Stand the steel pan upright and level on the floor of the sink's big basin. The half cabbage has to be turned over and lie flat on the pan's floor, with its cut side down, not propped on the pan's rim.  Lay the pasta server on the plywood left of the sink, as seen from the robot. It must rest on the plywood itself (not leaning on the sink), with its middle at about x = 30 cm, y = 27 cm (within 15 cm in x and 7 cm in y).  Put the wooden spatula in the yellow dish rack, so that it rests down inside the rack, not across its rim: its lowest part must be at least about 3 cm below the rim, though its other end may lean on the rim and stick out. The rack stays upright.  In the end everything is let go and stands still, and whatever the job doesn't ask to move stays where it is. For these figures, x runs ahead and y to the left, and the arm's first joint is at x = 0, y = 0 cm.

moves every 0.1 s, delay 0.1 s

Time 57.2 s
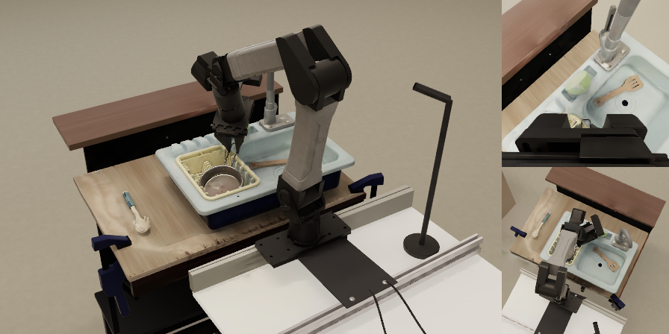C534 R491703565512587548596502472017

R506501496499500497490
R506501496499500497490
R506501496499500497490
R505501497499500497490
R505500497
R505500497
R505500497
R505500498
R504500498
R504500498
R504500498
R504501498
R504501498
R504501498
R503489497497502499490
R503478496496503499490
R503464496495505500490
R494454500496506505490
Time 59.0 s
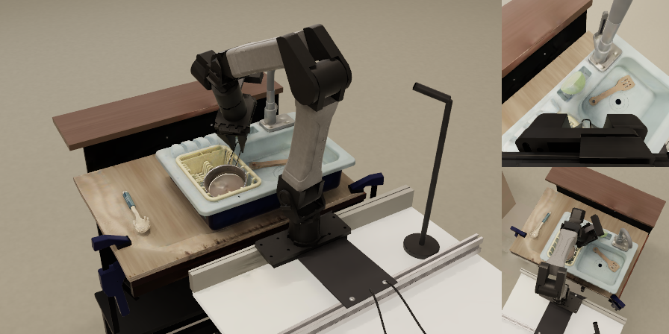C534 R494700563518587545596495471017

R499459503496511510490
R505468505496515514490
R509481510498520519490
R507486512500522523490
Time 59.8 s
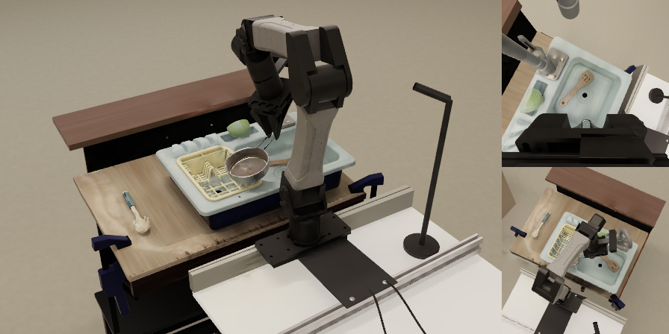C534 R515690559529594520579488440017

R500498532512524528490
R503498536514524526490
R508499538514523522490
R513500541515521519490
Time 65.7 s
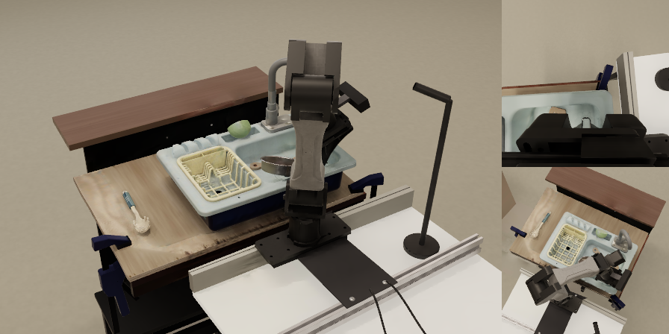C534 R542708561537590522543504410016

R501481549534499494490
R500483544530499495490
R499484540527499496490
R496485536523499497490
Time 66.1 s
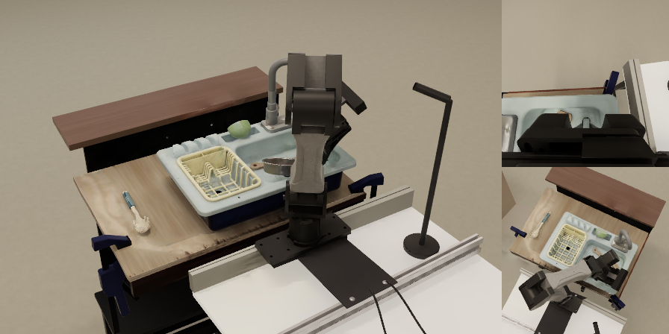C534 R542709563542584533545512412015

R495485533520498499490
R493485531519498501490
R492483533519498503495
R491481536520498504500
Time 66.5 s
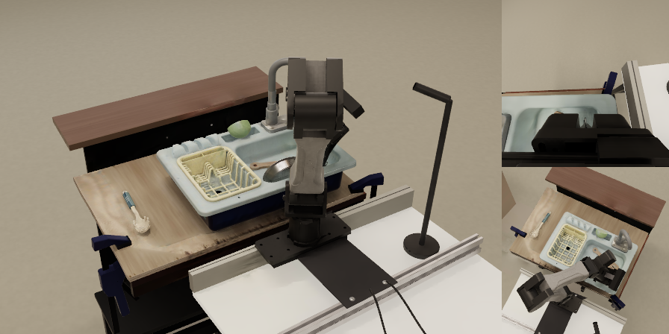C534 R543711562546582535546511412001

R491481537519498504500
R491481537519498504500
R491481537519498504499
R491481538519498504499
R492482536519498504499
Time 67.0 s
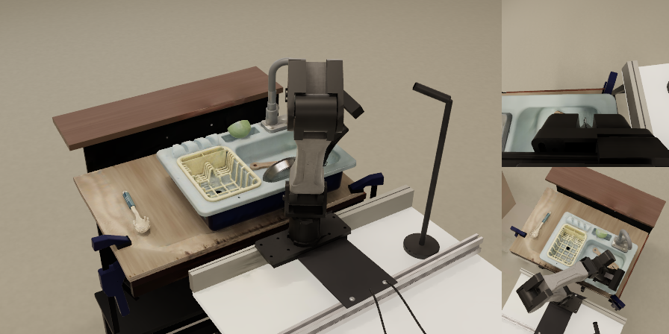C534 R543711562546581536547512413001

R493483533517499504499
R494485529515499504499
R496489523511499503499
R497491519509500502499
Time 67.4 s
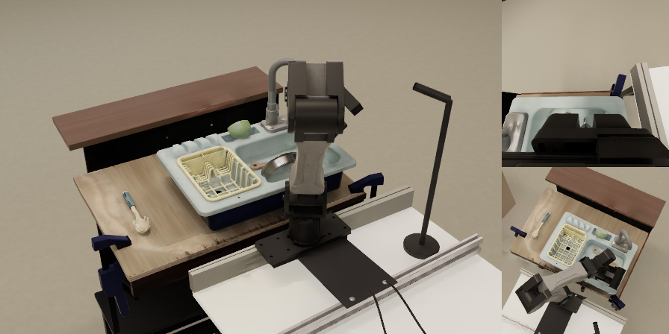C534 R541709567543579544548521415001

R499493514507501501499
R500495509504501500499
R501497505
R501498502
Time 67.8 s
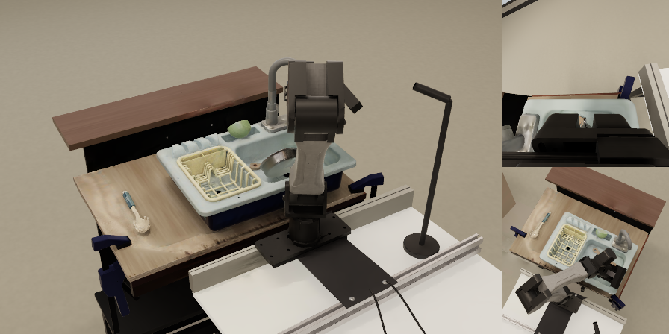C534 R541707570542576549548527416001

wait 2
R499498504503500501499
R497496508506500503499
R496495510509501504499
R496495509510501505499
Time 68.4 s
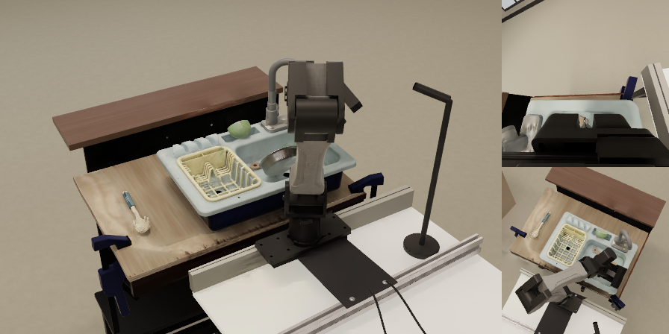C534 R540706572541575551547530417001

R496496507511501506499
R496499505511502506499
R496502502511502506499
R497503502511503505499
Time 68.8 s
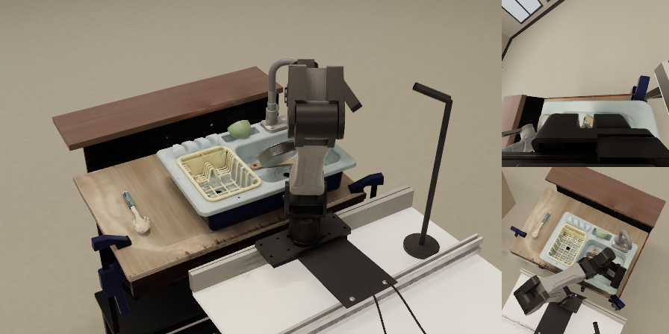C534 R538703576538571559545542421001

R498502502512503505499
R498502503512503504499
R498502502512503504499
R498503501512503504499
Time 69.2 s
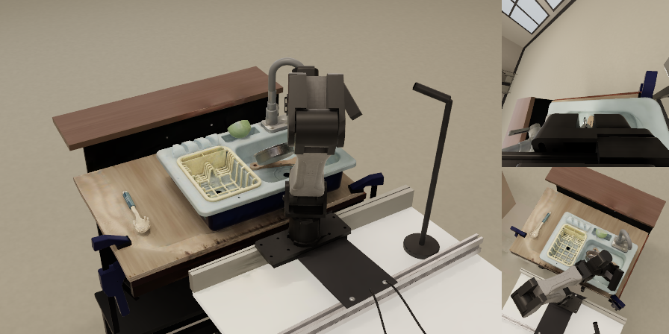C534 R537704577537566566541552425001

R497505500511502503499
R497507499510502503499
R498509497507501502499
R498510496504501501499
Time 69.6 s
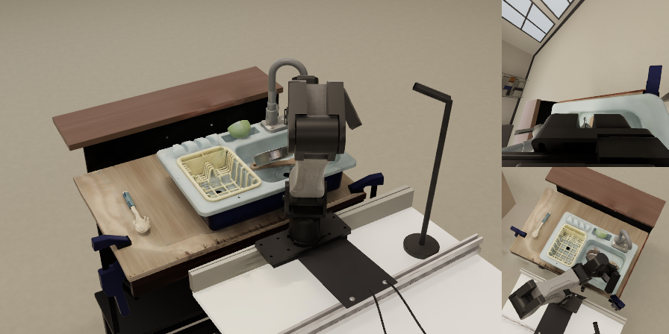C534 R537705577537560571538560430001

R498508496
R499509495
R500511493500500500499
R502513491
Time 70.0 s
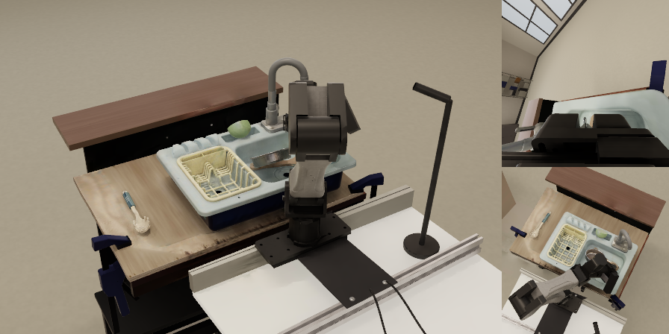C534 R536706577536558573538563432001

R501513491497501499499
R501511493
R502509493
R503509493
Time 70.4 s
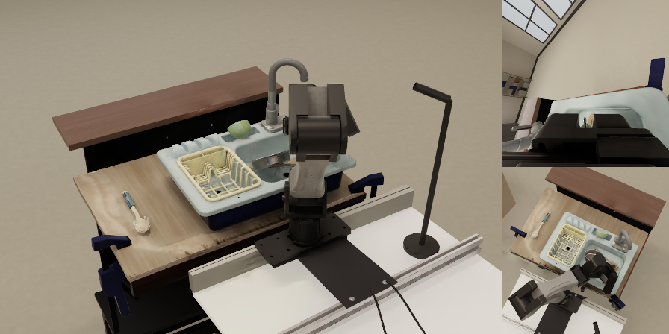C534 R536707577535558573538562432001

R503509493
R503509493
R503509493
R503509494
R503506495
R503503498
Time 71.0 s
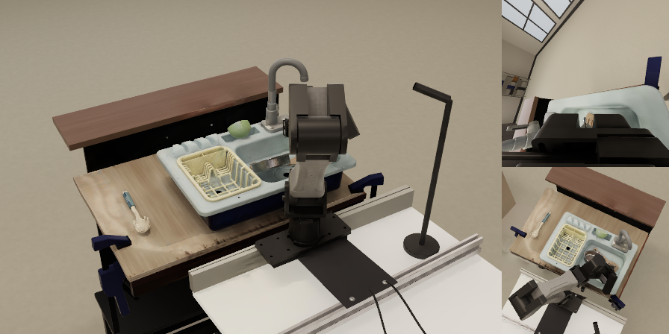C534 R536709575536560572538561430001

R502500499
hold
hold
hold
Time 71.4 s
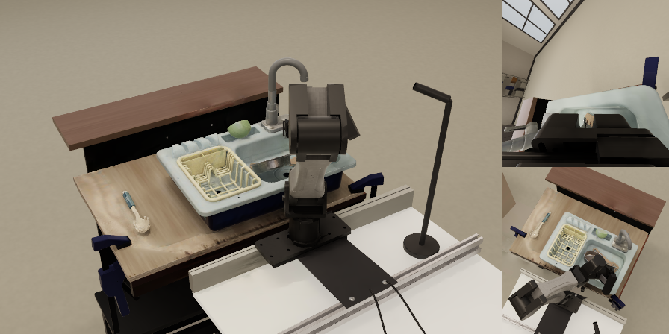C534 R536709575536560572538561430001

hold
R500501500500500500529
R500501500500500500529
R500500500500500500524
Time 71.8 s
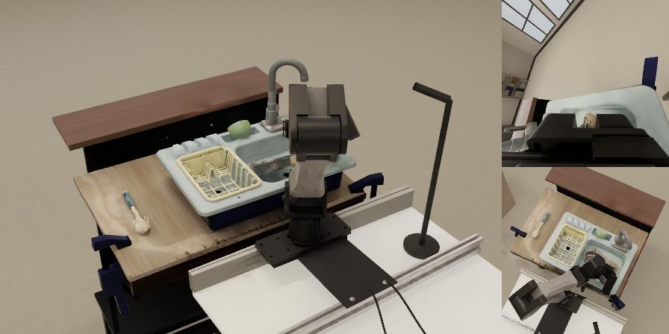C534 R536709575537560571537561430016

hold
hold
hold
hold
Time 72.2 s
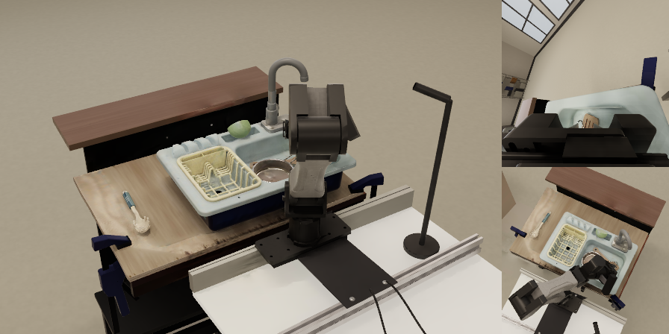C534 R536710575537560571537561430030

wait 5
R500499496498499500508
R501498492496499500508
R500494489490496496505
R498494486483493493500
R496490488478489488500
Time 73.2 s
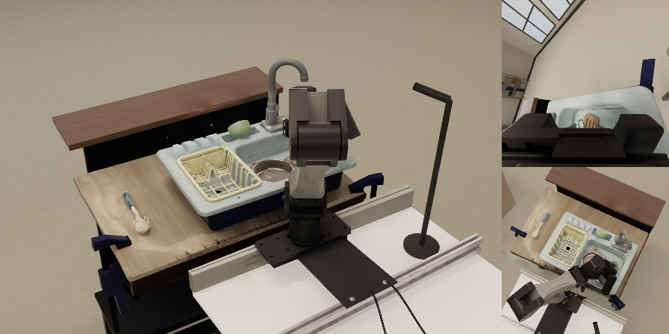C534 R536708574537560571538560429038

R495488489476488484500
R492497489474486482500
R492506489472486481500
R493514489473486480500
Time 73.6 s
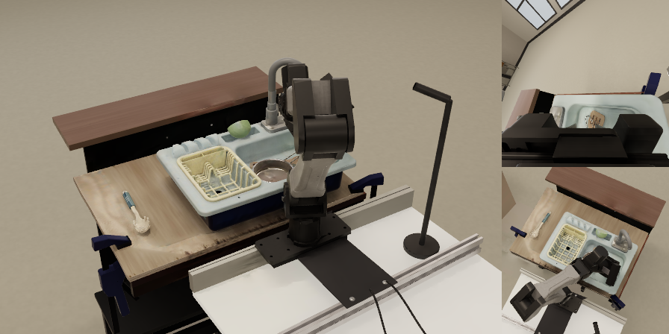C534 R533701576536565566553545428037

R493515491475486481500
R497510492481490485500
R498508494485492487500
R499506496487493488500
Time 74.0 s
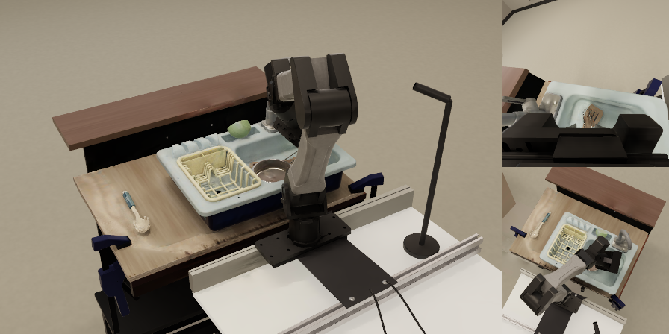C534 R529705576538572558566522429037

R497507497488493489500
R498506497489494490500
R498505497491494491500
R498505497491494491500
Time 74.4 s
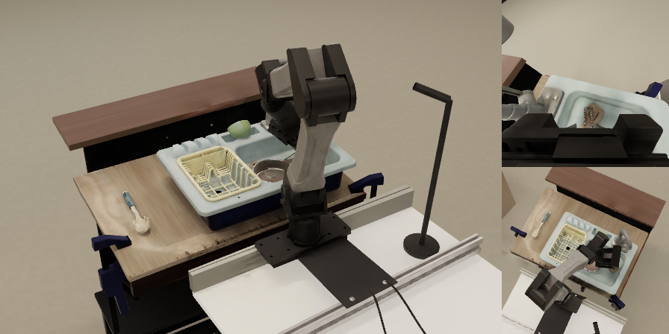C534 R527708576540573555572512431037

R498505498491495492500
R498504498492495493500
R500502498493496494500
R501500497495497495500
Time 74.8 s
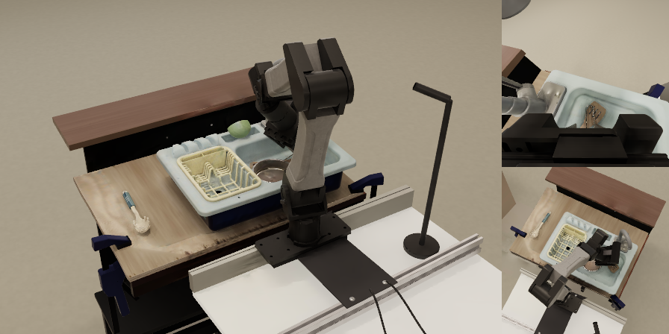C534 R525709576541574553575506434037

R502499497495498496500
R502499497495498496500
R502499497495498496500
R502499497495498496500
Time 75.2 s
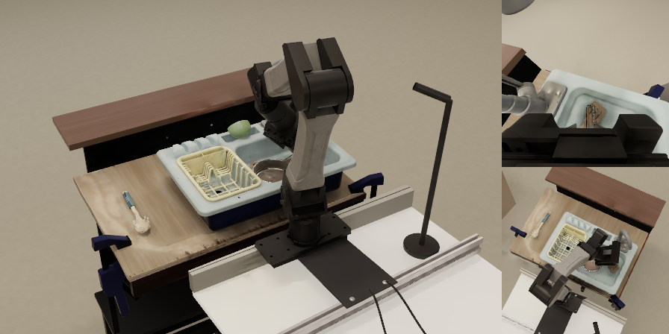C534 R525709576542574553575505434037

R502500497496498497500
R502501496497499498500
R502501497
hold
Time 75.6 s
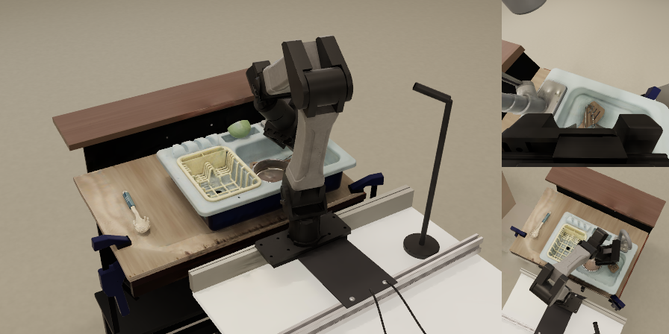C534 R526709576543574552576501435037

hold
hold
hold
R502504506
R504508509502499501500
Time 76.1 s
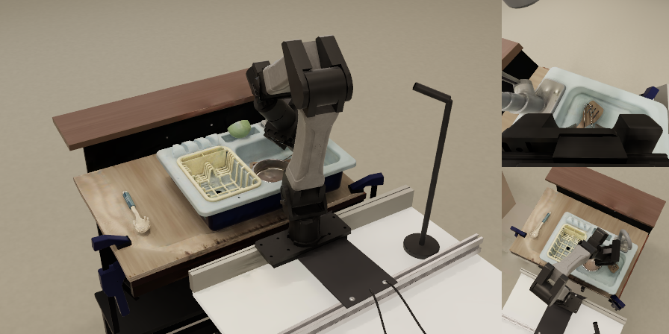C534 R526710575543575551576500435037

R505510512503499501500
R504508515505499502500
R504509513505499503500
R502511510504499503500
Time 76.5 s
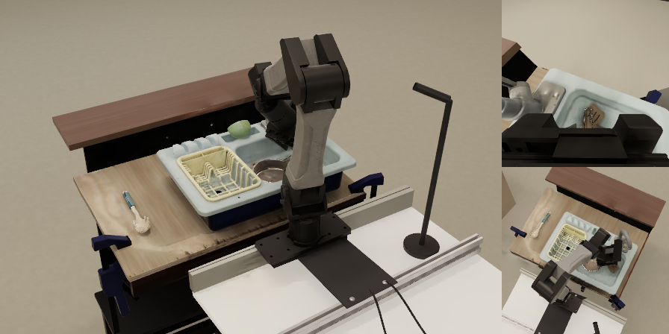C534 R527711577544574551577498436037

R502512504502499503500
R501513498500500503500
R502512495499501503500
R501511495499501503500
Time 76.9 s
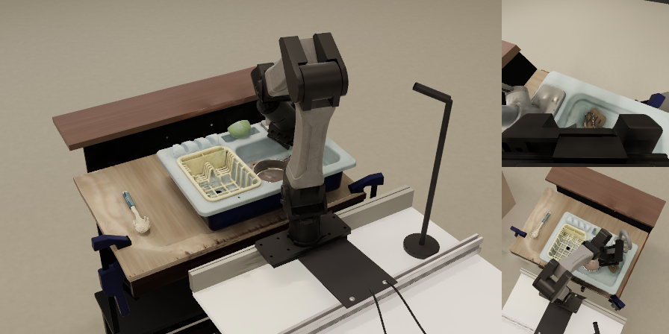C534 R528712579544573552577499436037

R501511496500501503500
R500511496500500503500
R500510496500500503500
R500509497500500503500
R500509497500500504500
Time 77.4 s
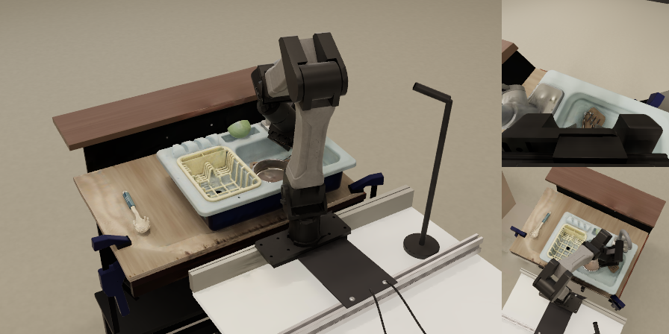C534 R529713578545573551577498436037

R499507498500500503500
R498504500
R497501502
R498500502
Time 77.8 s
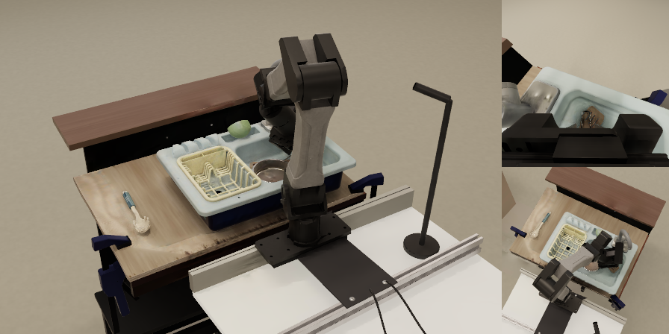C534 R529715578543575551577499436037

hold
hold
hold
hold
R500500499500500500462
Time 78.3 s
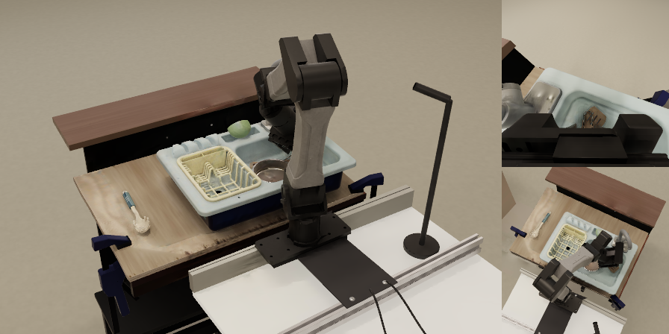C534 R528715578542574552577501436037

R500500499500500500462
R500500499500500500476
R500500499500500500484
R500500499500500500484
